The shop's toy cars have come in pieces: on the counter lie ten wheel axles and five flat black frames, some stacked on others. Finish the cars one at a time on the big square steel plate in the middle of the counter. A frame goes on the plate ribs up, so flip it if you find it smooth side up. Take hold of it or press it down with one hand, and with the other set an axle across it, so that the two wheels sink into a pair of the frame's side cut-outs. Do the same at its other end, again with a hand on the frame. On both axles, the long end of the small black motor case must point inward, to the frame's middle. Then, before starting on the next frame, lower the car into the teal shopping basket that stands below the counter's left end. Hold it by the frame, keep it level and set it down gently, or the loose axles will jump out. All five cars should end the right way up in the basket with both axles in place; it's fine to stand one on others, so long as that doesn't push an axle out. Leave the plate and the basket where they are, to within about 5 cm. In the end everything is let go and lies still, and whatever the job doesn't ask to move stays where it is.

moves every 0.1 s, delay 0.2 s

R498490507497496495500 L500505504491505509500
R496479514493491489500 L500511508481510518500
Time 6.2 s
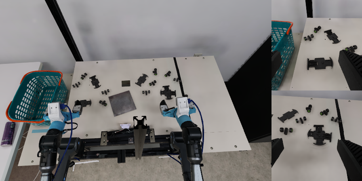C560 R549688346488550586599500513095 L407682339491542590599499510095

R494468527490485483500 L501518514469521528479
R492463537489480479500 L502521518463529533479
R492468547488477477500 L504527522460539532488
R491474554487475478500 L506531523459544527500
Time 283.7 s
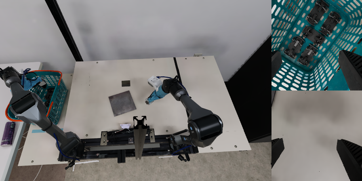C560 R526710362479595524577502563094 L339709369490598520583497556094

hold
hold
hold
hold
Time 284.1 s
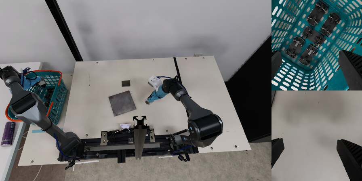C560 R526710362479595524577502563094 L338707369490597520583497556094

hold
hold
hold
hold
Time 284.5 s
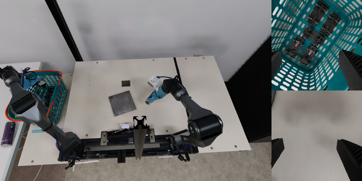C560 R526710362479595524577502563094 L338707369490597520583497556094

hold
hold
hold
hold
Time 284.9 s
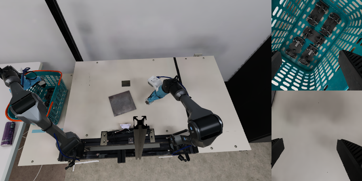C560 R526710362479595524577502563094 L338707369489597520583497556094

hold
hold
hold
hold
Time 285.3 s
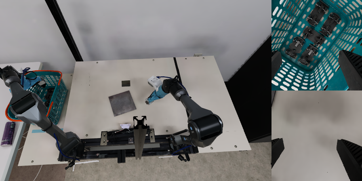C560 R526710362479595524577502563094 L338707369489597520583497556094

done
